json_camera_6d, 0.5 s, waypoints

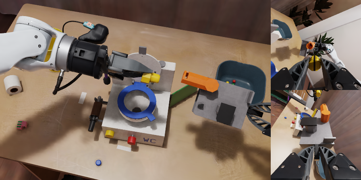R 264 49 646, -63 -25 74, 30 -95 -7, 12. L 18 -33 609, 97 25 0, 4 -16 -99, 30. Camera 809, 0 -51 -86
{"right": {"position": [0.264, 0.049, 0.646], "rotation": [-0.717, -0.176, -0.674, 0.299, -0.952, -0.069], "gripper": 0.012}, "left": {"position": [0.018, -0.033, 0.609], "rotation": [0.242, -0.956, 0.169, 0.044, -0.163, -0.986], "gripper": 0.030}}

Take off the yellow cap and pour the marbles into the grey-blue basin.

{"right": {"position": [0.226, 0.058, 0.633], "rotation": [-0.620, -0.300, -0.725, 0.266, -0.950, 0.165], "gripper": 0.000}, "left": {"position": [0.018, -0.033, 0.609], "rotation": [0.242, -0.956, 0.169, 0.044, -0.163, -0.986], "gripper": 0.018}}
